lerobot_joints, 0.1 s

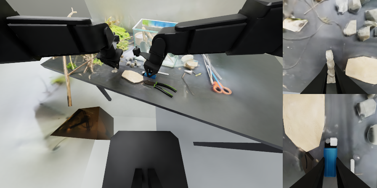R joints -89 24 101 -102 -91 -12 68, 527 -18 19, 5 17 -98, 91 -42 -3, 21. L joints 89 -38 -96 110 96 59 -67, 565 162 36, 20 -3 -98, -21 -98 -1, 14. Torso joints 180. Base. Camera 221 24 326, 51 1 -86, 1 -100 0
{"right_j1.pos": -89.4, "right_j2.pos": 23.9, "right_j3.pos": 101.0, "right_j4.pos": -101.7, "right_j5.pos": -91.4, "right_j6.pos": -12.4, "right_j7.pos": 68.4, "right_grip.pos": 21, "left_j1.pos": 88.6, "left_j2.pos": -38.5, "left_j3.pos": -96.5, "left_j4.pos": 110.1, "left_j5.pos": 96.2, "left_j6.pos": 59.0, "left_j7.pos": -66.7, "left_grip.pos": 14, "t1.pos": 179.9, "forward.pos": 0.0, "left.pos": 0.0, "turn_left.pos": 0.0}

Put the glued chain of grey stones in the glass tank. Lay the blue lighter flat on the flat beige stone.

{"right_j1.pos": -90.2, "right_j2.pos": 24.1, "right_j3.pos": 100.5, "right_j4.pos": -102.3, "right_j5.pos": -91.7, "right_j6.pos": -12.5, "right_j7.pos": 68.7, "right_grip.pos": 16, "left_j1.pos": 89.9, "left_j2.pos": -38.7, "left_j3.pos": -96.3, "left_j4.pos": 110.7, "left_j5.pos": 96.4, "left_j6.pos": 59.1, "left_j7.pos": -67.4, "left_grip.pos": 9, "t1.pos": 179.9, "forward.pos": -0.2, "left.pos": 0.0, "turn_left.pos": 0.0}
